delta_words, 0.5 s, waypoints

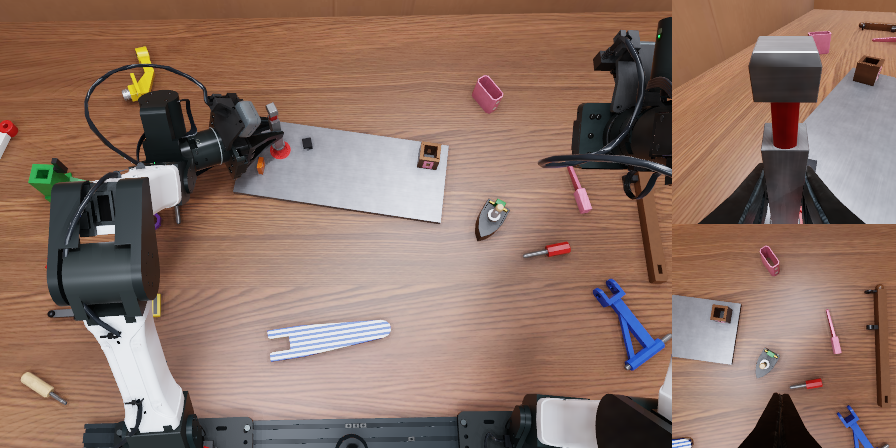R 300 593 313, 0 88 47, 100 1 -2, 0. L -100 835 450, 86 27 44, 44 4 -90, 17. Camera 912, 0 95 33, 100 0 0

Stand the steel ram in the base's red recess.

R right 0 L right 1 down 8 near 5 tipnear 2 close 17
